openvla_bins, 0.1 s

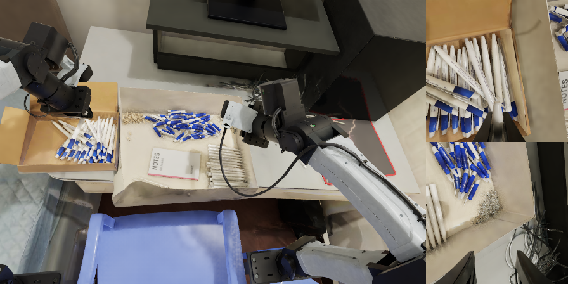R 87 -56 658, -32 -19 93, 28 -95 -10, 33. L -325 -73 639, 10 28 95, 99 3 -12, 8. Camera 715, 18 -47 -87

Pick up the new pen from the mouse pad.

144 130 136 113 136 142 87 111 128 129 136 114 131 0
